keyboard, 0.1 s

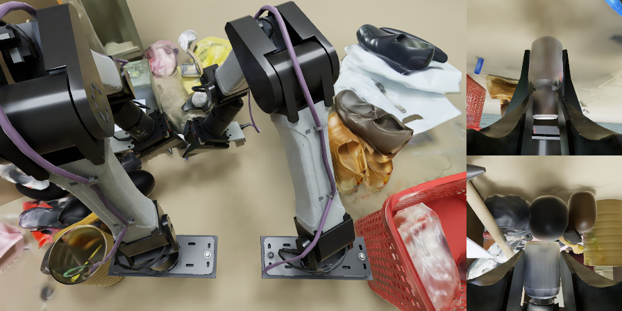R -133 603 364, -51 83 -21, 36 -1 -93, 33. L -144 554 360, 31 95 8, -36 4 93, 23. Camera 743, -1 87 49, 100 1 0

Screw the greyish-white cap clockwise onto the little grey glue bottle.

R> x33 L> w1 e4 x23
